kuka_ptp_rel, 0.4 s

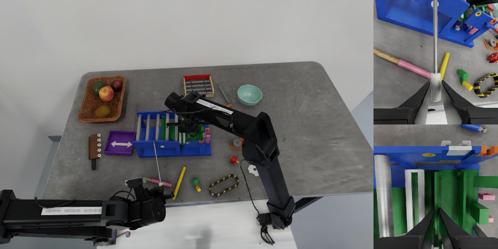R joints 42 123 108 -63 9 45, 362 -16 95, 25 -2 -97, -6 -100 1, 5. L joints -88 52 26 -35 -40 -84, 122 109 103, 66 -34 -67, -4 -91 42, 14. Camera -134 23 865, 57 -4 -82, -8 -100 -1

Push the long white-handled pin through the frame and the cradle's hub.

R: GRIP(0.0)
L: PTP_REL {A1 1.69, A2 -0.51, A3 0.03, A4 0.75, A5 0.79, A6 1.94}
L: GRIP(0.0)
